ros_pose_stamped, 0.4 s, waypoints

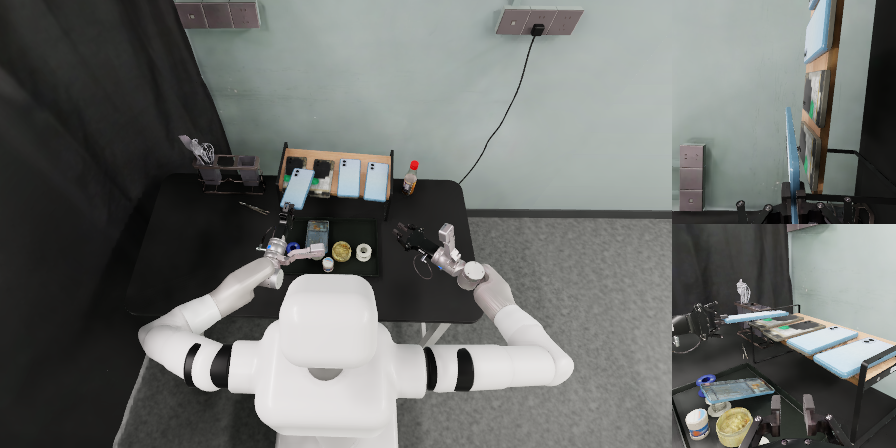R 473 -218 194, 63 78 -1, 78 -63 0, 22. L 554 131 193, 97 -23 -1, -3 -11 -99, 5. Camera -173 -7 1263, 53 -1 -85, 1 -100 1
right_pose: {position: {x: 0.4729, y: -0.2181, z: 0.1942}, orientation: {x: -0.640, y: -0.305, z: -0.635, w: 0.306}}
right_gripper: {position: 0.0219}
left_pose: {position: {x: 0.5539, y: 0.1315, z: 0.1928}, orientation: {x: -0.473, y: 0.529, z: -0.577, w: 0.405}}
left_gripper: {position: 0.0046}

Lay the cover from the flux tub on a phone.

right_pose: {position: {x: 0.4780, y: -0.2259, z: 0.1959}, orientation: {x: -0.646, y: -0.284, z: -0.648, w: 0.286}}
right_gripper: {position: 0.0223}
left_pose: {position: {x: 0.5914, y: 0.1314, z: 0.1844}, orientation: {x: -0.483, y: 0.516, z: -0.527, w: 0.472}}
left_gripper: {position: 0.0000}
